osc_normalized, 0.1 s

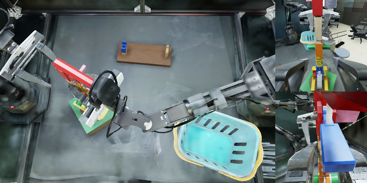R -46 172 346, 50 86 0, 86 -50 0, 19. L -15 240 301, -48 -84 -26, -86 50 -1, 52. Camera -248 -5 862, 32 2 -95, 2 -100 -2

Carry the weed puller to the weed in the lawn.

[0.000, 0.000, 0.000, 0.000, 0.000, 0.000, 1.00, 0.003, 0.003, 0.001, 0.000, 0.000, 0.000, -0.69]
